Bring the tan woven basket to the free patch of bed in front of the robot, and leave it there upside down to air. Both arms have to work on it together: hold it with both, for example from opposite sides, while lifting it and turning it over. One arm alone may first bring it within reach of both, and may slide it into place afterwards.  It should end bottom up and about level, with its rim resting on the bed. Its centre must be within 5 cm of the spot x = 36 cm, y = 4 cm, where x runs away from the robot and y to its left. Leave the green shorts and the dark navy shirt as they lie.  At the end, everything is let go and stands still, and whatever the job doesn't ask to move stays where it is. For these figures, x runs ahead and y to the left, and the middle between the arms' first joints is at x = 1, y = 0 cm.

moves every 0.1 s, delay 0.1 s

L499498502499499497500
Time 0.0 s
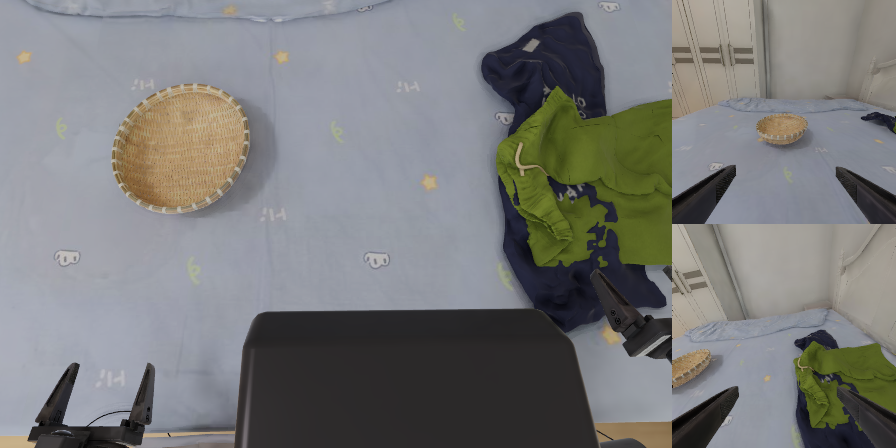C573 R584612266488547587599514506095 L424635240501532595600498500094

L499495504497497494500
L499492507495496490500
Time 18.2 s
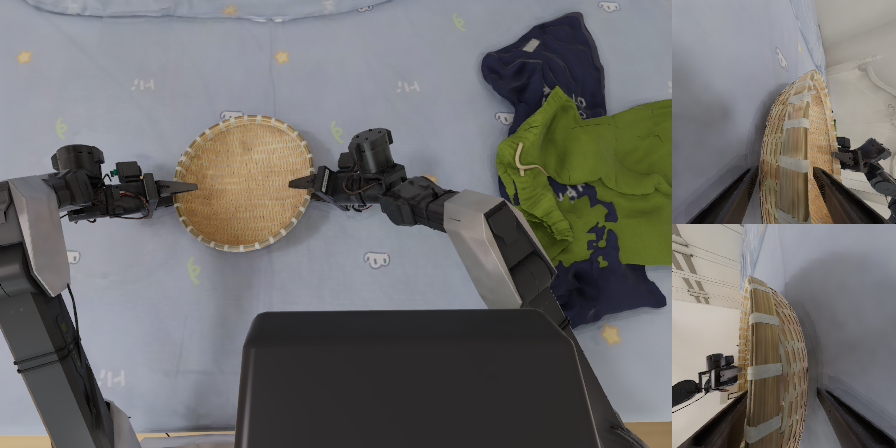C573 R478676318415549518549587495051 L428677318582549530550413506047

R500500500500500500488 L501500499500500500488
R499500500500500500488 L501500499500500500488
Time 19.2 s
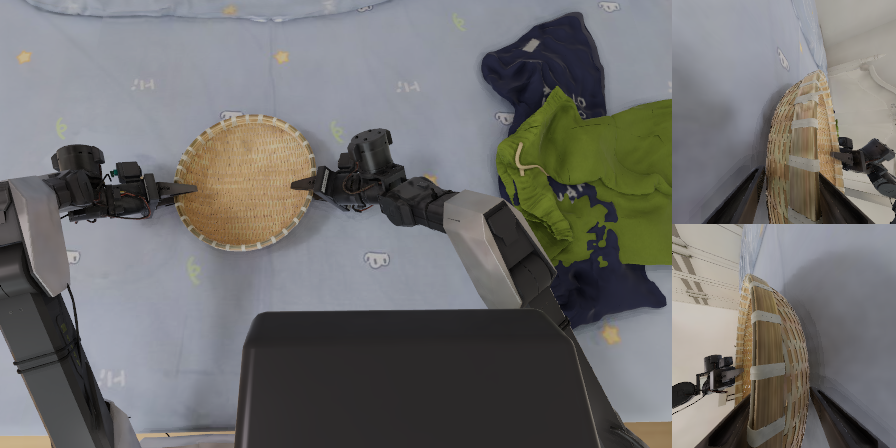C573 R479676318415550519550587495044 L428677318581550531550414506039

hold
R504497500501499500506 L507496499500502499506
R509493499501497501500 L514493498501504499500
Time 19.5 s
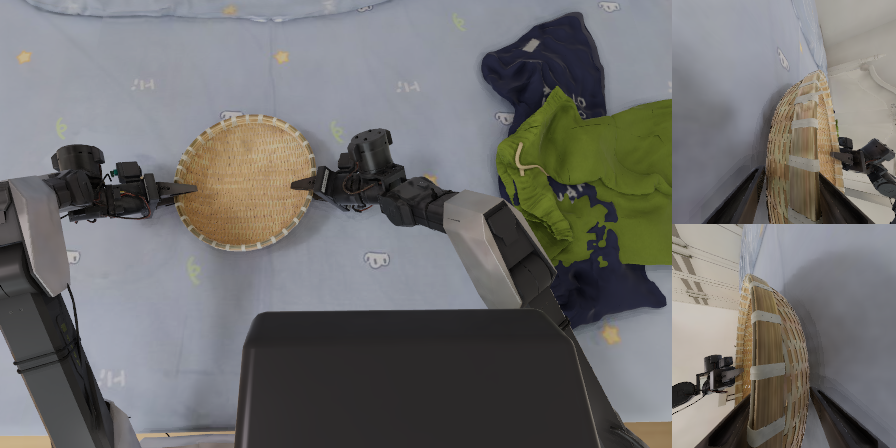C573 R479676318415550519550586495044 L428677318581550530550414506039

R517487498503495501500 L525487498503506499500
R523481497504494502500 L534482497505508499500
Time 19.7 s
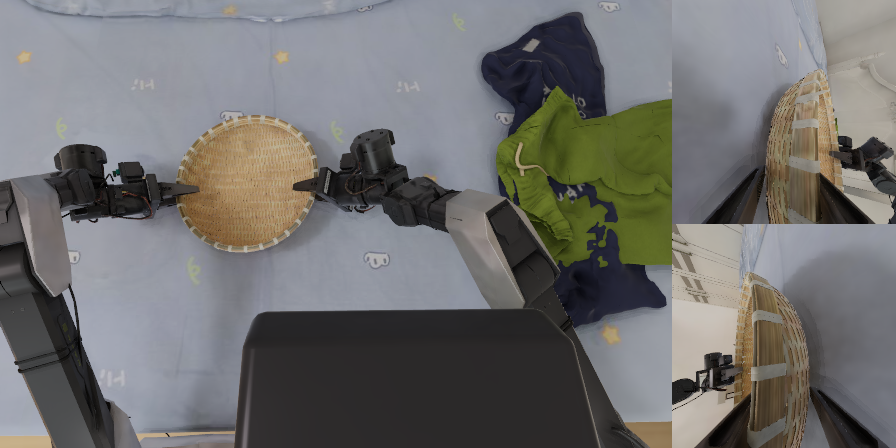C573 R482676317415550516550586498044 L431676317582549528550414504040

R528475499508494502500 L538476498509510499500
R529472499512493503500 L539473499512510499500
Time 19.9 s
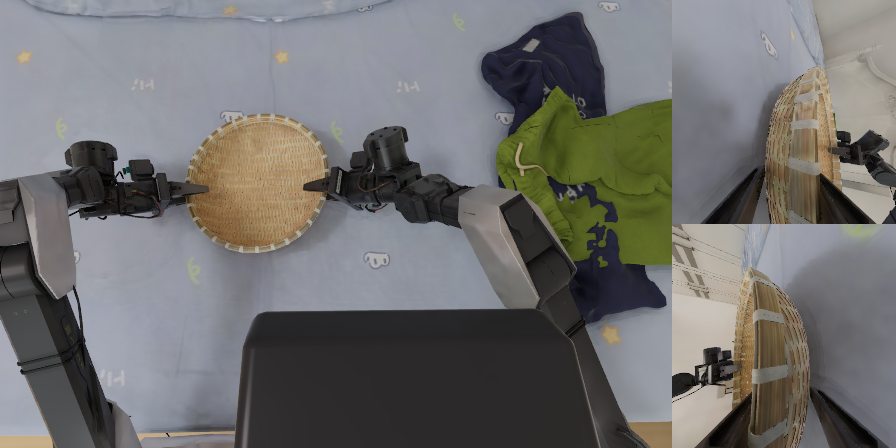C573 R488674317415550515551586503044 L437673317584548526550414499041

R521474499511494503500 L532478499511508499500
R521473499513494503500 L531478499513509499506
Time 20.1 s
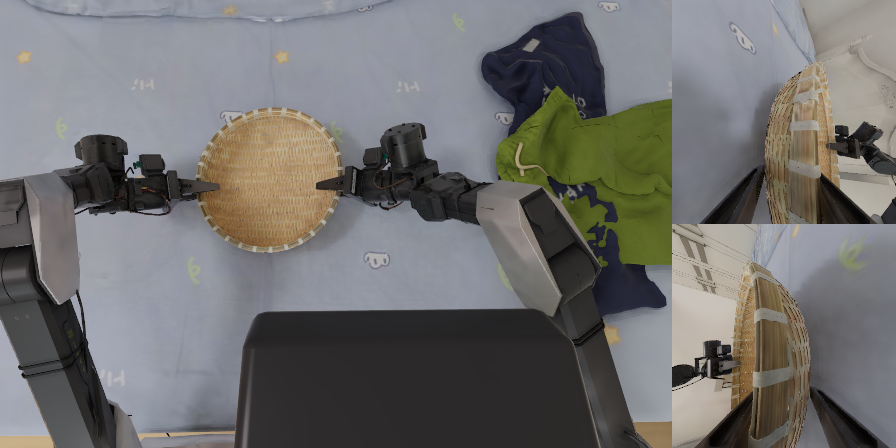C573 R493671317414549516550586511044 L443670317585547525550414490041

R524472499517492503500 L533476499517510499500
R527470500519491503500 L536476499519511499500
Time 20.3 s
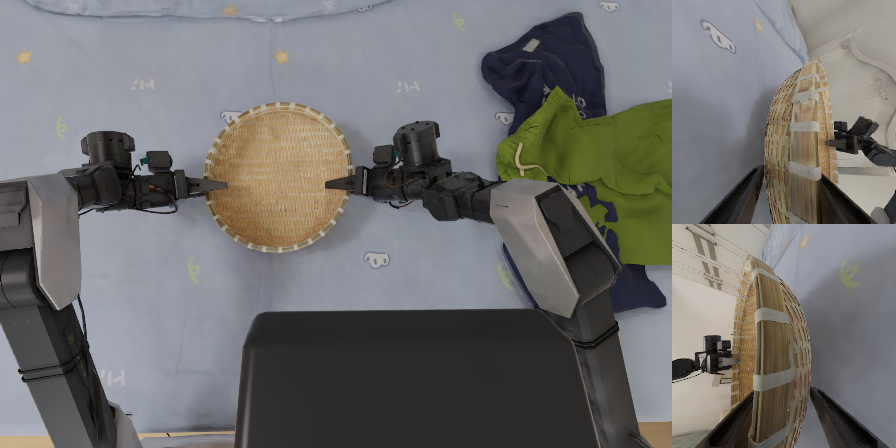C573 R498669316413547516550584523044 L448667317586545524549415480042

R526469502520492503500 L535477499520510500500
R523470500520492503500 L532479499520509501506
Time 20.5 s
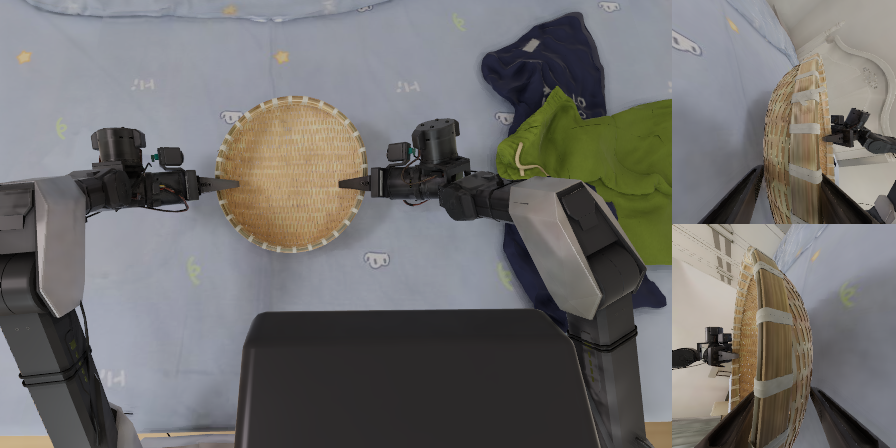C573 R504665317413546519549579536044 L454663317588542524548419467043

R522472498519492503500 L531480498520509502500
R521473497519492502500 L529481498520509502500
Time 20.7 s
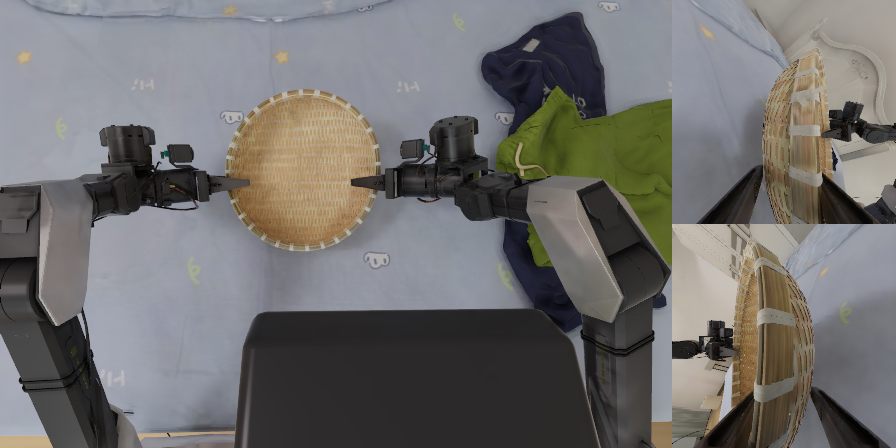C573 R509662318413544521548574547045 L459660317588540525547424455044

R519473496520492502500 L528482499520509502500
R517474496520491502500 L525482499521508502506
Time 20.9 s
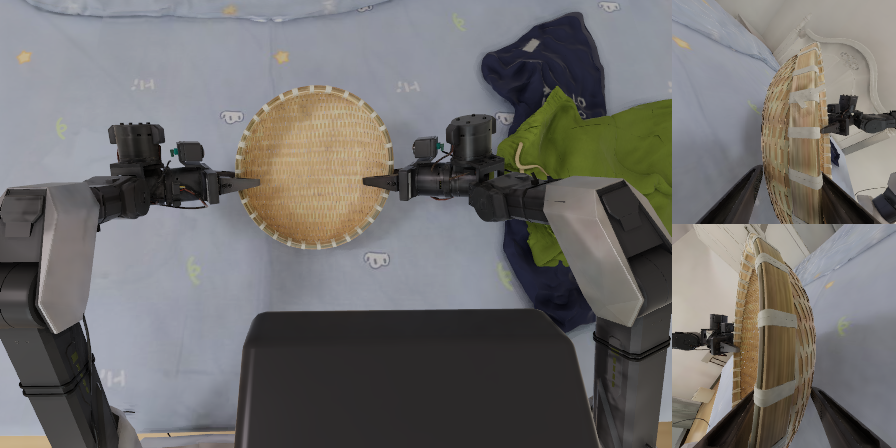C573 R514659318412542523547566558045 L464657317589538525546431443045

R515474495520491502506 L523482499521508502500
R512475494519491503500 L520483498521507503500
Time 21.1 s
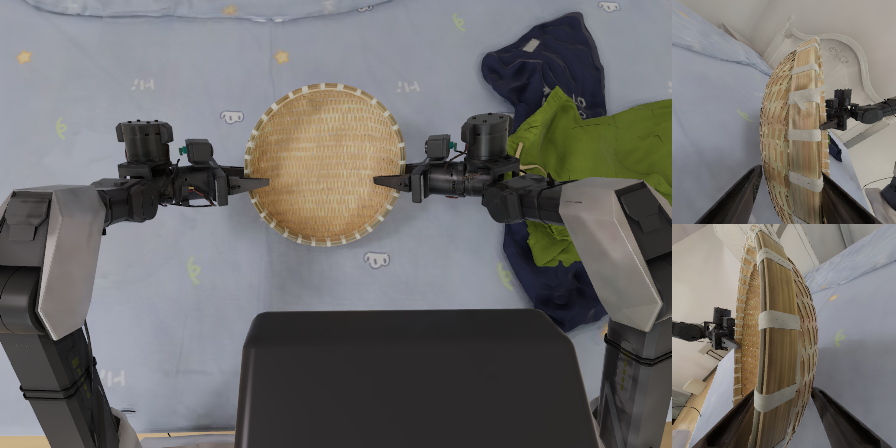C573 R518657318412540525545557568046 L468655316590537525543440433046

R510476493519491502500 L518484498521507503500
R508478493520491502506 L516485498521506502506
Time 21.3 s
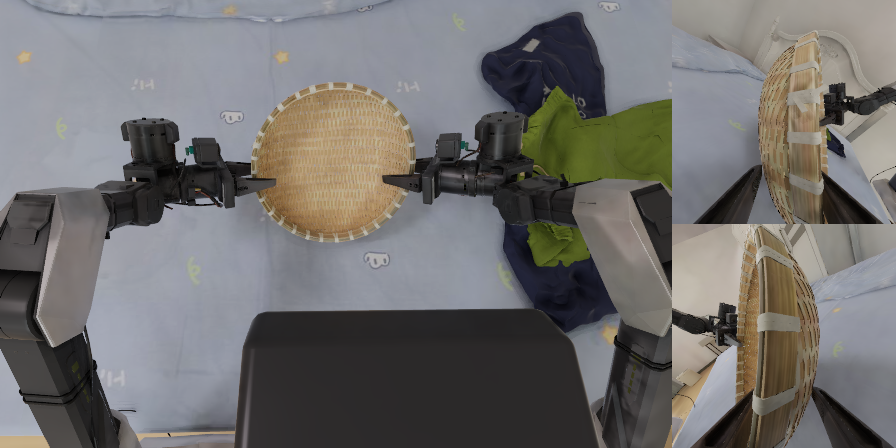C573 R521654318411538526543547577047 L471653316590536526542451424046

R506479493520492502500 L514485498521506502500
R504481491519492502500 L512487497521506502500
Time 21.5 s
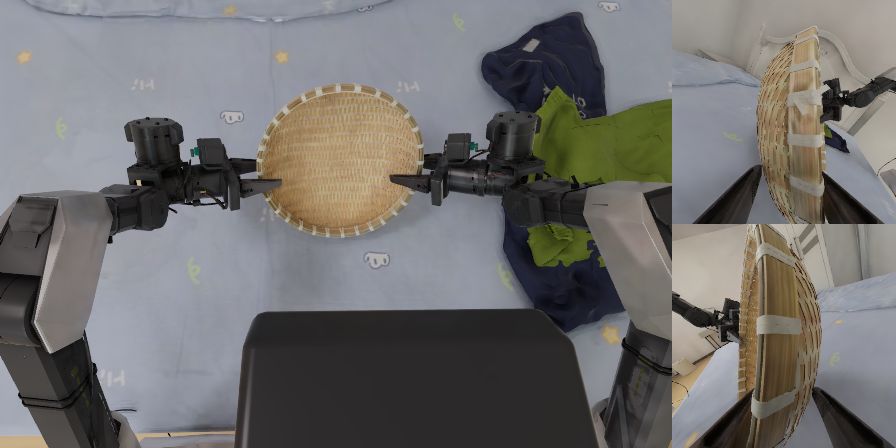C573 R524651318411535529541536584048 L473650316590533527539462417047

R502483490519491502500 L510488497521505502500
R499485490520491502506 L507490497522505501506
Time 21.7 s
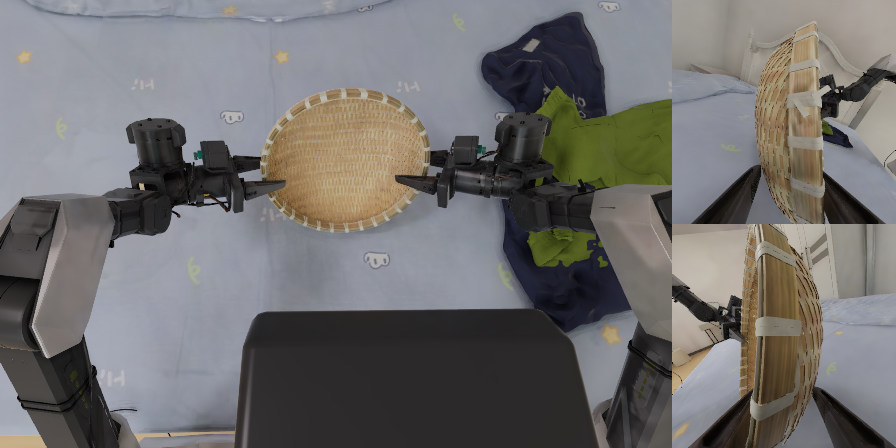C573 R525649318410532530539524589049 L475649315591531528537473411048

R497488489519491502500 L505491497522505501500
R495490488519491501500 L502493496521505502500
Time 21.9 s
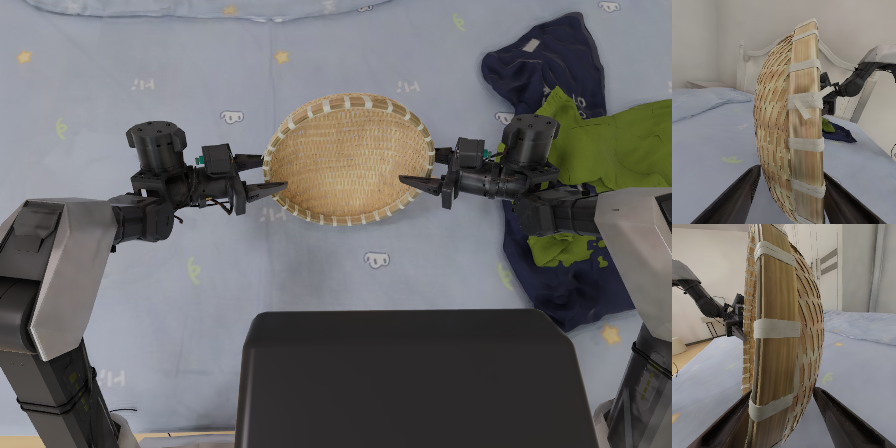C573 R526648318410529532536511593051 L475648315591528530535486407048

R495492488519490500506 L501493495521506502500
R494492489519490500500 L501494495521506502500
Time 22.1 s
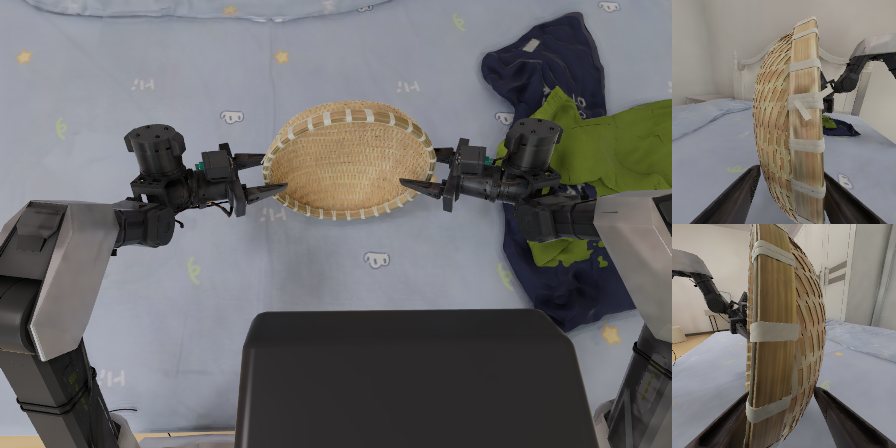C573 R526647317409526532532498595052 L475647314592526530531499405050

R493493489518491500506 L500495496521506502506
R493495488518491500500 L498496496521506502500
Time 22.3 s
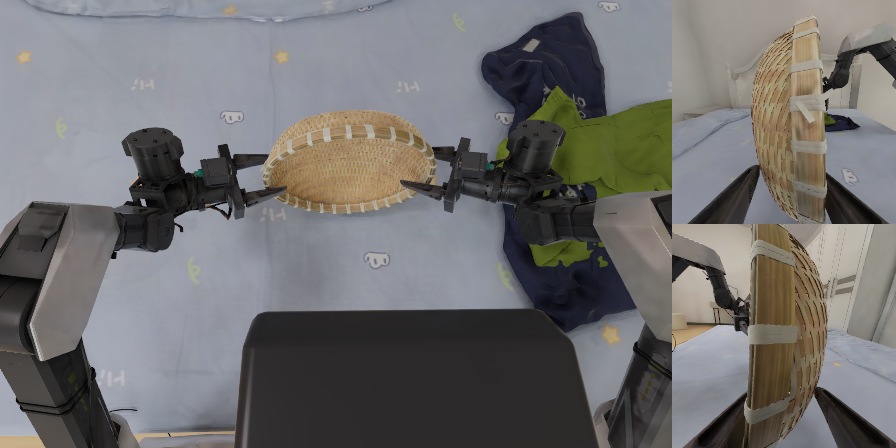C573 R526646316408523532529484594053 L475646314592523530528513405051

R492498487518491499500 L498498495520506502500
R492499487518491499506 L497499496520505503506
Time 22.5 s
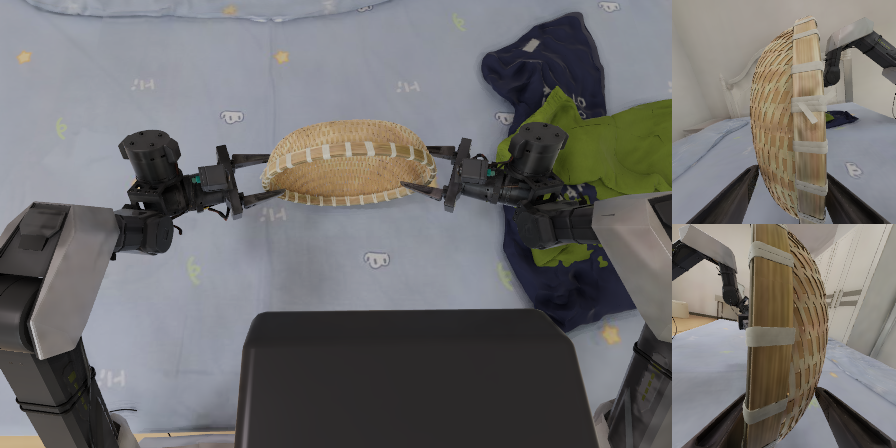C573 R526645316408521532525470592054 L475646313593520529524526406052

R491500487517491498500 L496500496520504504500
R491502486517491498500 L496500496520504504500
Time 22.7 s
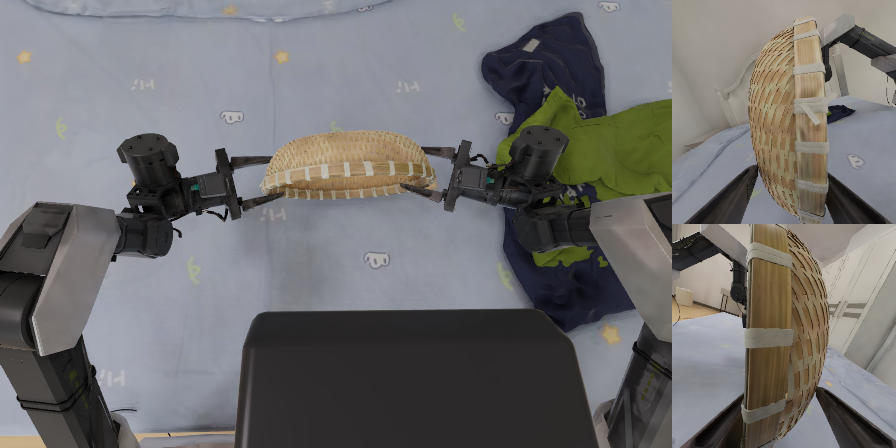C573 R525645315407519532521458588056 L474647311594519528520538410054

R491502486517491498506 L495500497521504504506
R491504486517491498500 L495501497521504504500
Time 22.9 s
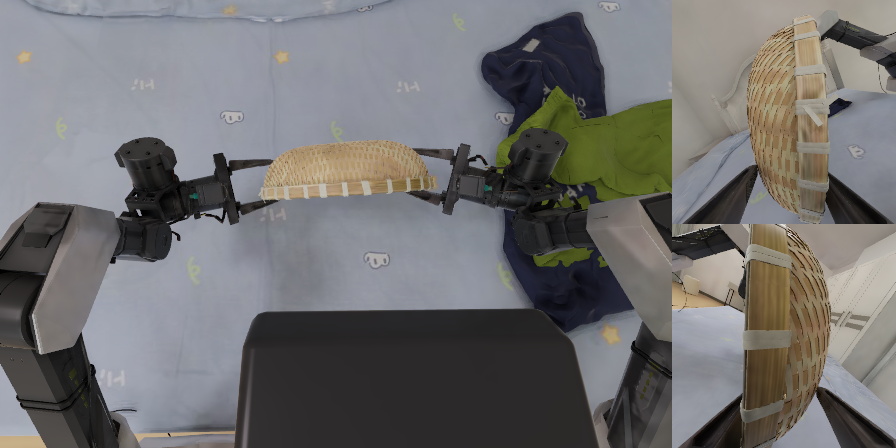C573 R525645314406517531517446582057 L473647310594518528516550415055

R491506486516492497500 L495502496521503504500
R491509485516492497506 L495504496521503504506
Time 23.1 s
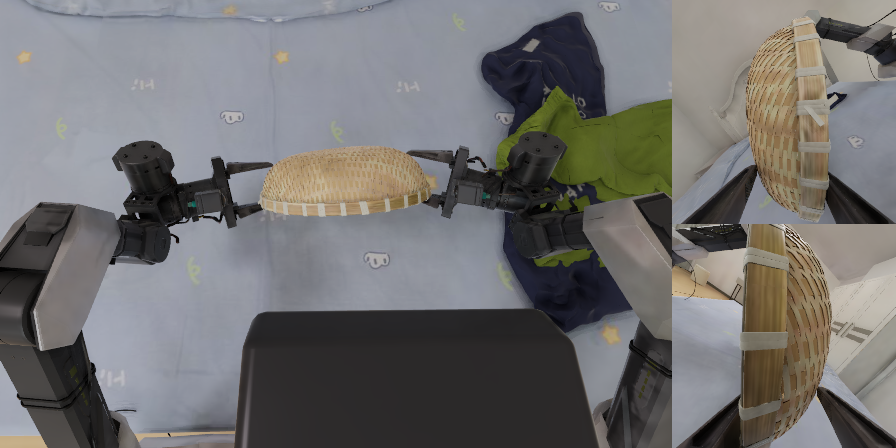C573 R524645313406516530513435575058 L472648309595517527512561422056

R491511485516492497500 L495505496521504504500
R491514485516492496500 L495507496520504505500
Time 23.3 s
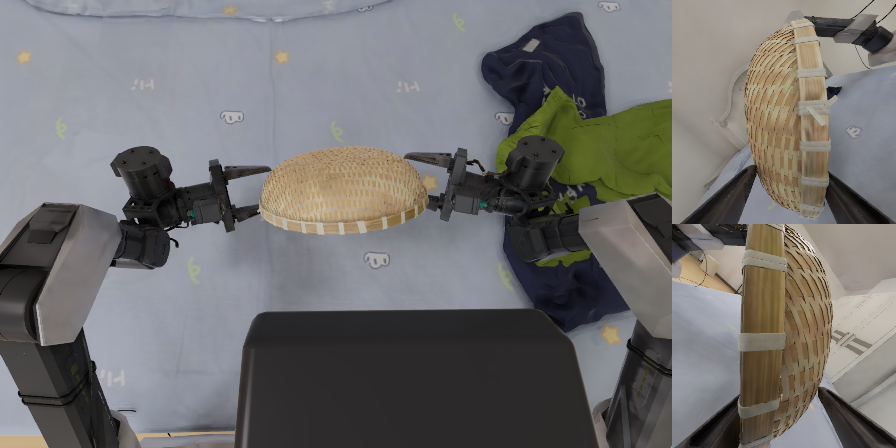C573 R524646312405514529509425566060 L471649308595515527508571430057

R491515485516493495506 L496508495520503505500
R492516484515493495500 L497508494520503505509
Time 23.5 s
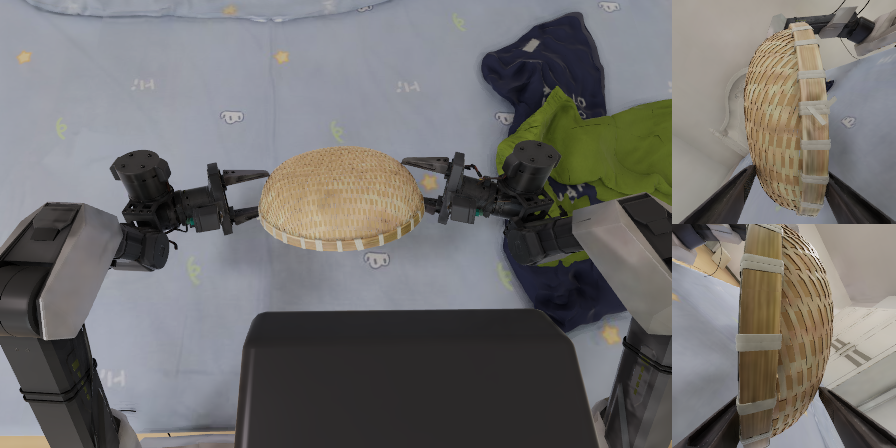C573 R523648311405514528504417555061 L470651307595515526504580440058

R492517483515493495506 L498509494521503506500
R492520482515493494508 L498509493521503506514
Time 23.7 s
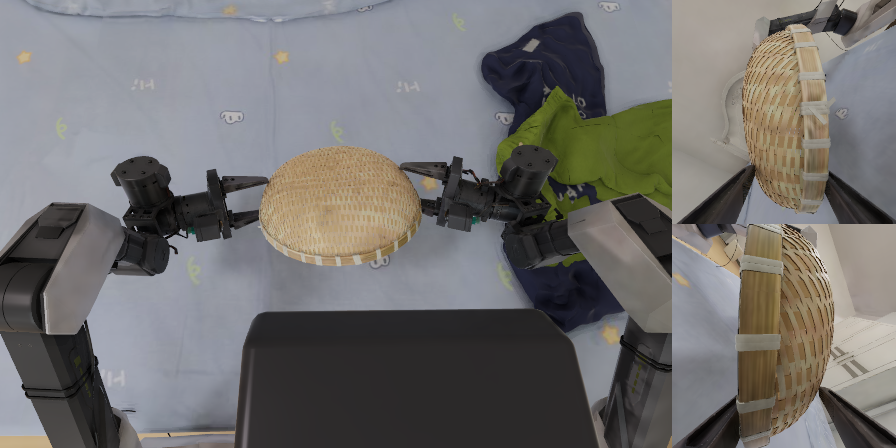C573 R523650309405514528499410543062 L469654305595516526499587450060

R492521482514494494500 L499508493520503506496
R491522482513495494514 L501508493520503506500
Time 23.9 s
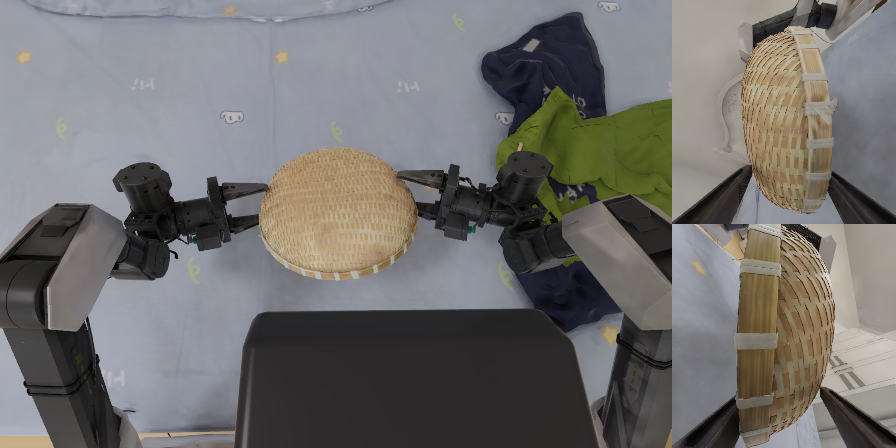C573 R522652307404514526495405531063 L469657303595517525494592461066

R492523482513496493500 L501508493521502507500
R490521482515496493500 L502514489519502508506
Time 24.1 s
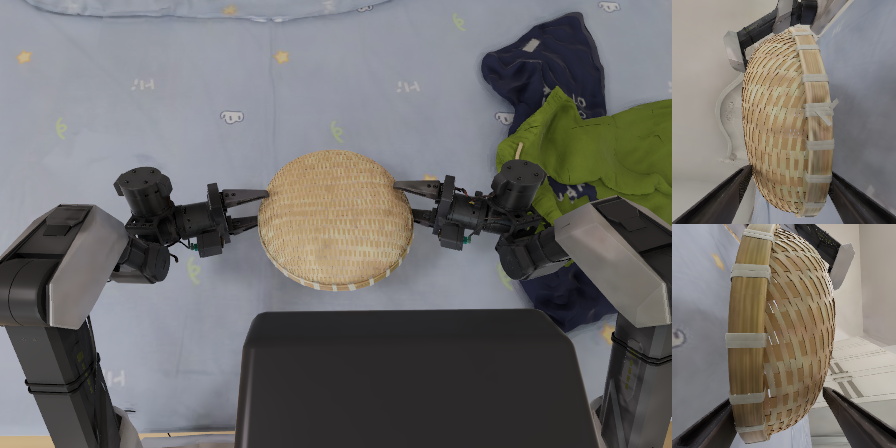C573 R521658303405517525488403523076 L469658302595517525489597477060

R491518484517496493494 L502518487518502508509
R490518484512496494500 L502519488513501507511
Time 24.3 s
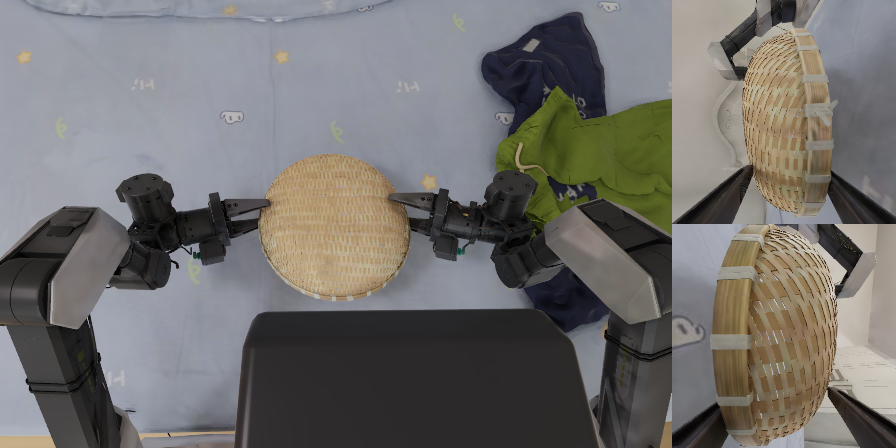C573 R520660301405518526484402508077 L469661300595519526483598489069

R493519485506497495500 L501518490508501506505
R494518487504498495500 L502514492506501504500
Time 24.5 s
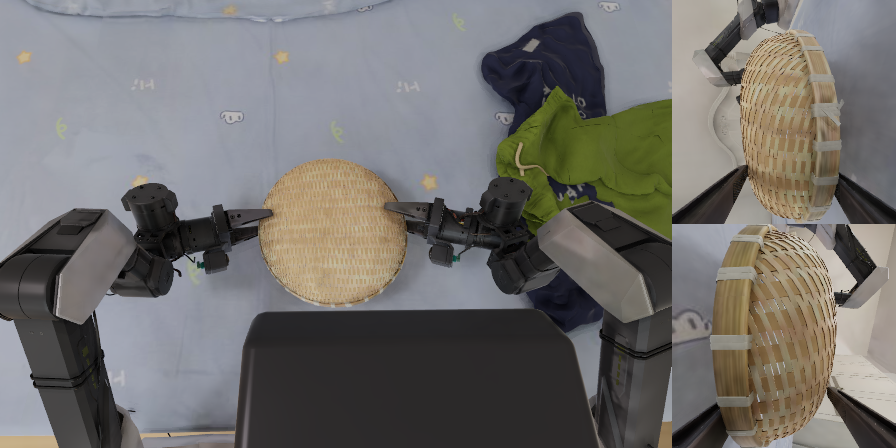C573 R519663299405519526481402501076 L469666297594521526479598494075

R495515490502498496508 L502509495506501503500
R495515490500498497514 L502507497505501503500
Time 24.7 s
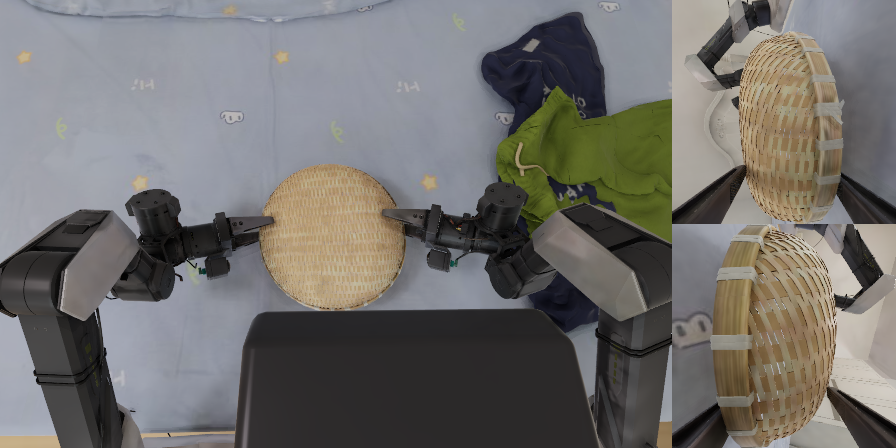C573 R519664298405520526479402498076 L469668296594522526478597496076

R496515491499499497500 L502505498504501502500
R496512492499499498495 L501505497
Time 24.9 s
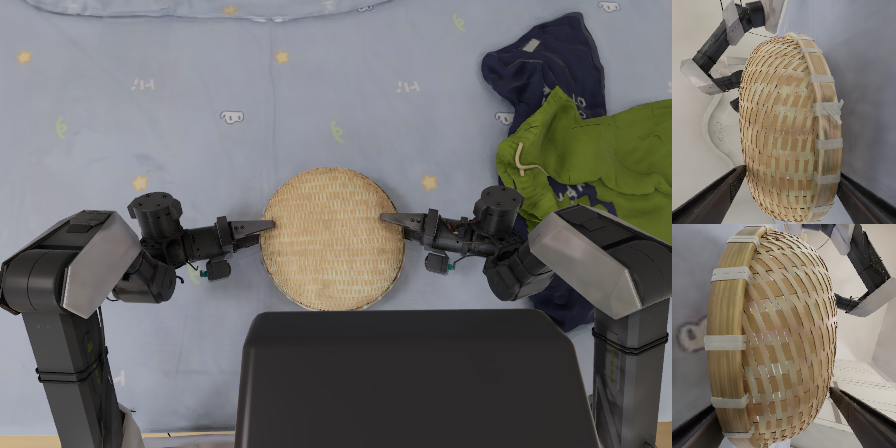C573 R518668296406523524476403499088 L469668295594523525477597499074

R498508495501499498492 L499507498502499502500
R498508495501499498492 L498507498503499503500
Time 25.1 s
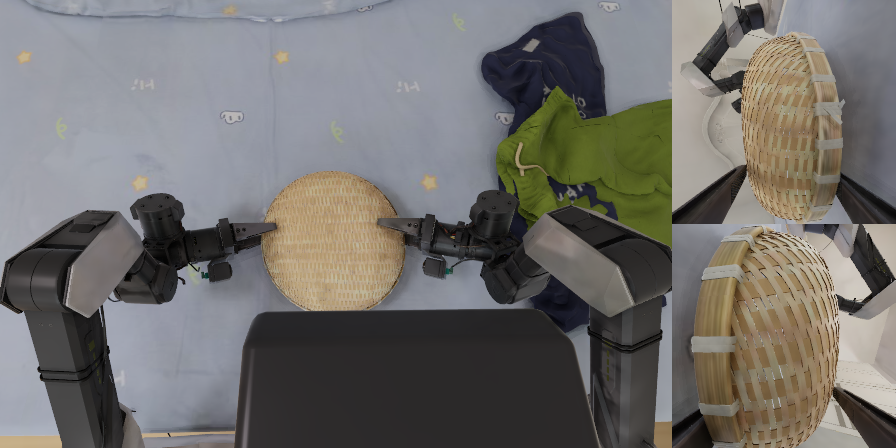C573 R518668296406522525476403497085 L469670294594523525476597499075

R498510494500499498492 L498505499503500503500
R498508495499499499495 L499503501503500502500
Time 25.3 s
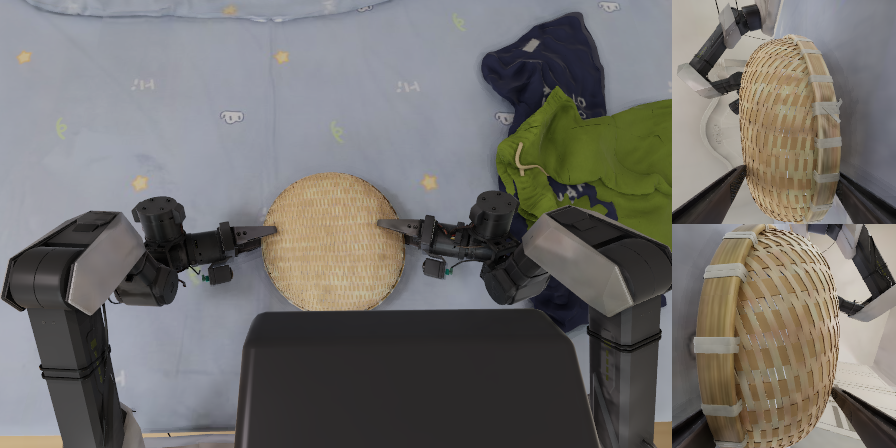C573 R517669295406523524476403496084 L469672293594524524475597500075

R499506497499500499495 L499501502
R499504497499500499506 L500499503
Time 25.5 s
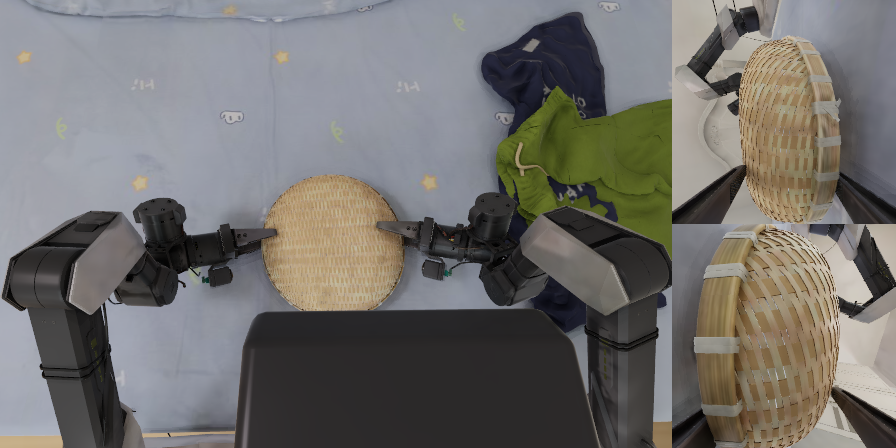C573 R517670295406523524476403496084 L469672293594525524475597499076

R499504497 L499498503
R499503498 L499498503
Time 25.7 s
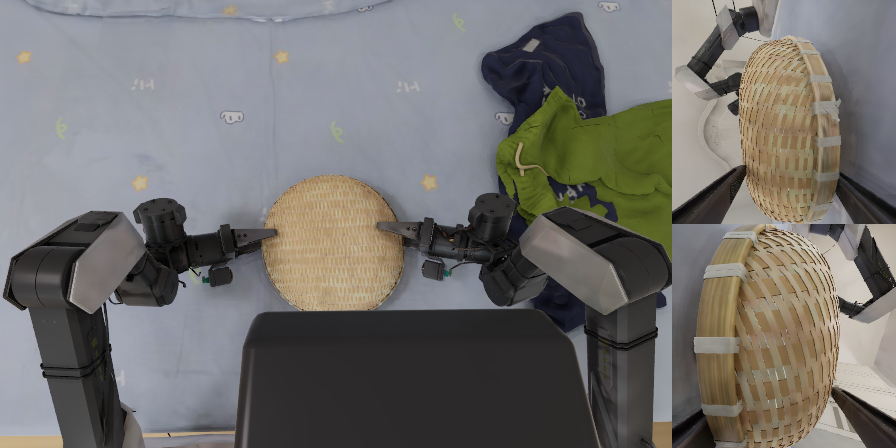C573 R517670295406523524476403496084 L469672293594525524475597500076

R499503498 L500498503
R499503498 L500498503
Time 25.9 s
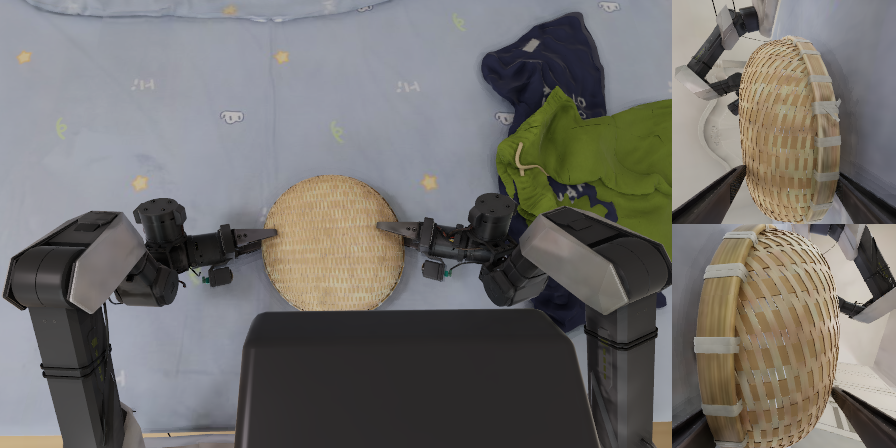C573 R517670295406523524476403496084 L469672293594525524475597500076

R499503498 L500498503
R499503498 L500498502
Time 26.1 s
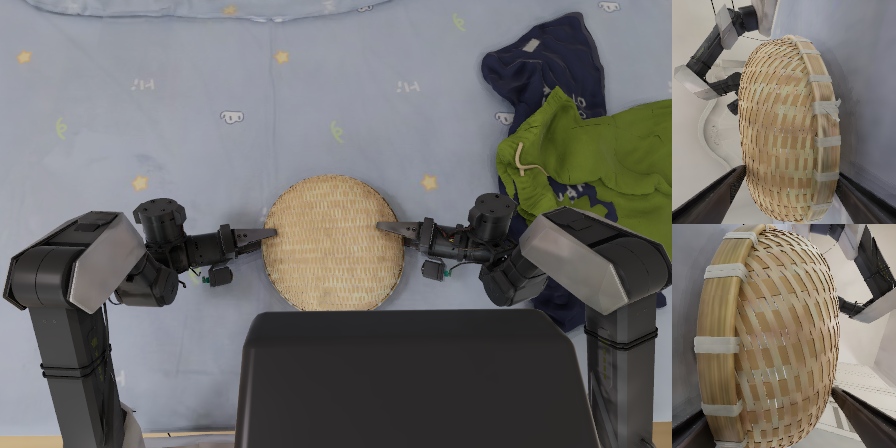C573 R517670295406523525475403496084 L469672293594525525474597500076

R499503498 L500498502
R499502498 L500498501
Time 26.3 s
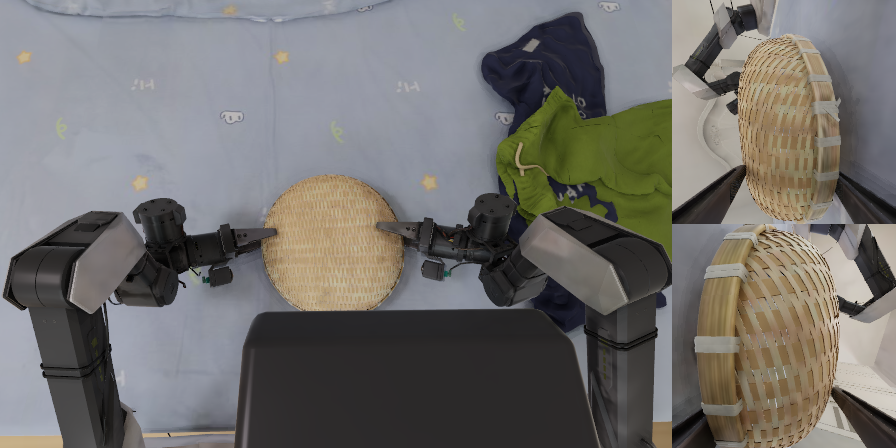C573 R517670295406523525475403496084 L469672293593525525474597500076

R500502498 L500498501
R500502498 L500498501
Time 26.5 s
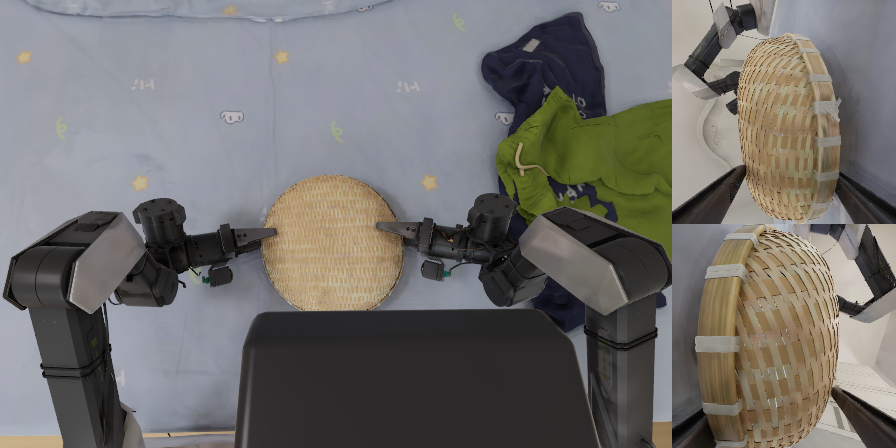C573 R517670295406523524475403496085 L469672294593525526474596501076

R500502499
R500502499
R500502499
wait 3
R500503499499500498514 L501500500500500501514
R500505499500500496506 L501502500500500503514
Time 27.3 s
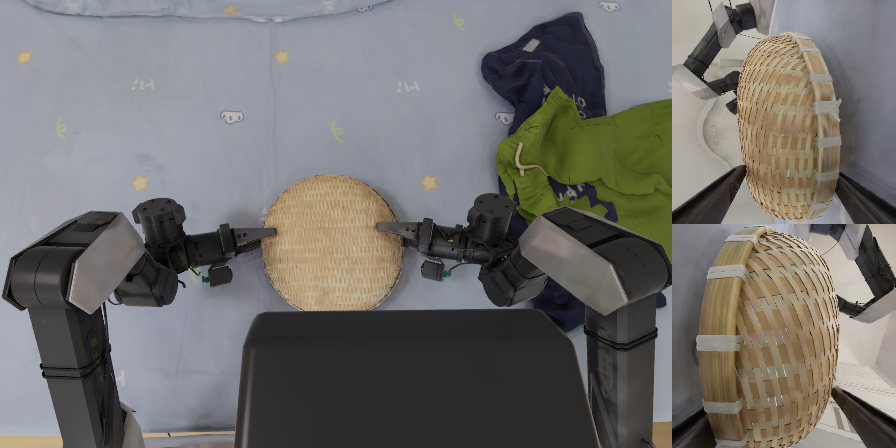C573 R517672294406526523473404498088 L469672294593525526473596502081

R499501502502500496500 L501506498499500505509
R500494508504501497500 L500511497497499506500
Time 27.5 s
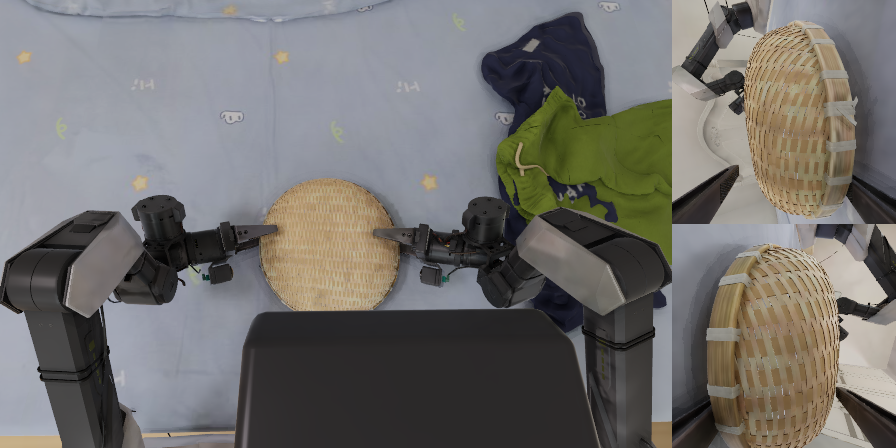C573 R517674292407530522469405499093 L469672294593528526470595503090

R505493510504502497500 L496508498498499505500
R511493510504502496500 L491506499499500505500
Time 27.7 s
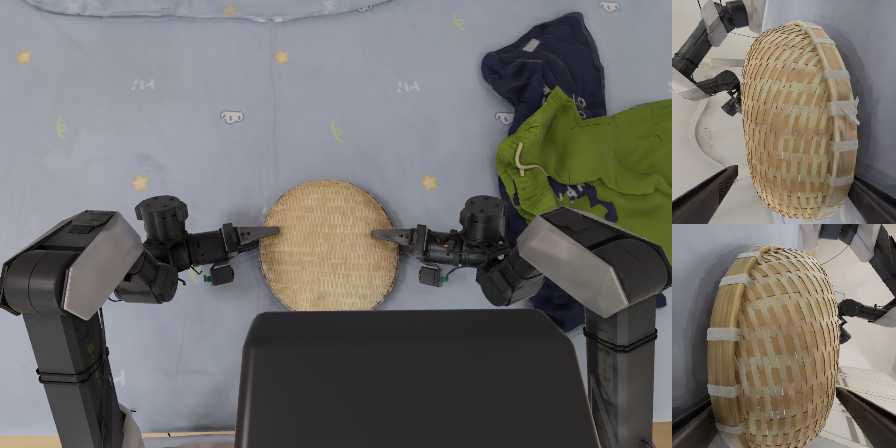C573 R516675292408532521467406498093 L469673294592531526467594503091

R517493511504503496500 L484505500499500506500
R522492513503503496500 L479504502498498506500
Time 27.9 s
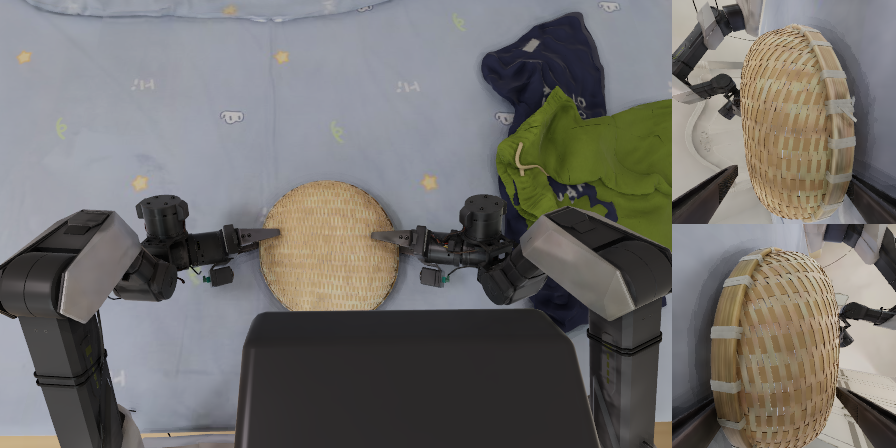C573 R518675292408535520464407497093 L468673294591533524464593505091

R527490515504505496500 L474502503499496506500
R530488515505507496500 L471503501499494506500
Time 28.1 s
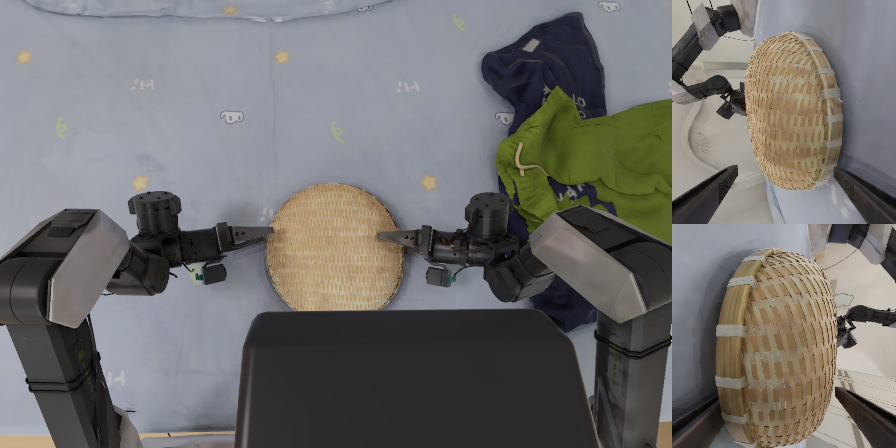C573 R522675292410538521460408497091 L464672295590535526462592508091

R530477514504510497500 L470497499495491505500
R500500500500500500500 L500500500500500500500
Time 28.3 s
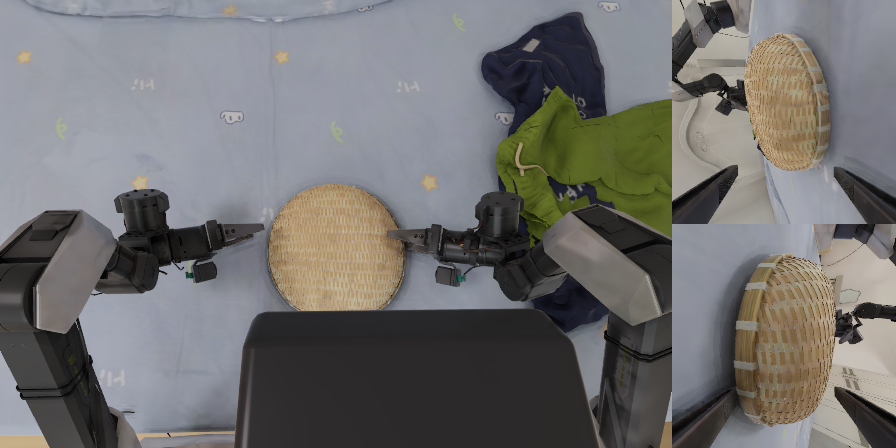C573 R527675292413542524456410500090 L459670296588537530459591507091

R500500500500500500500 L500500500500500500500
R501501502 L499508497496499501500
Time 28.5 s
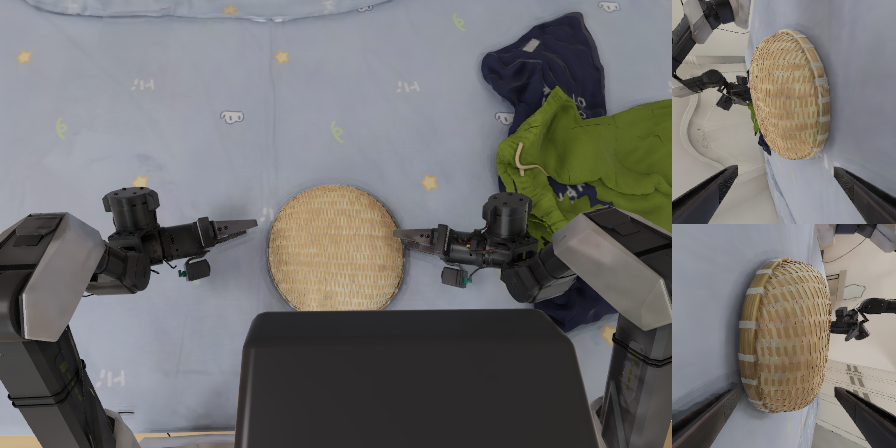C573 R525676291412542522457410499090 L461667297589535530460591512091

R508497506500503500500 L491511496494497502500
R506497507501503500500 L495510496495498501500
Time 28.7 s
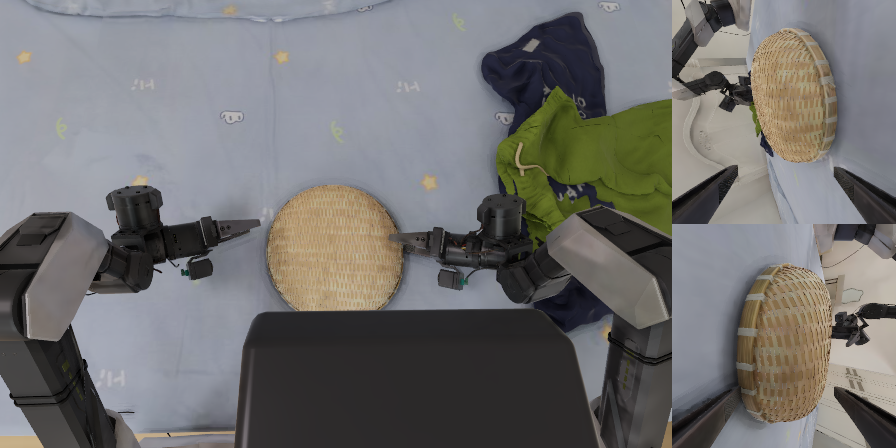C573 R526676291412542522457410499090 L460667297589535530460591510091

R506497508501503500500 L495511496495498501500
R506497508502503500500 L495511496496498501500
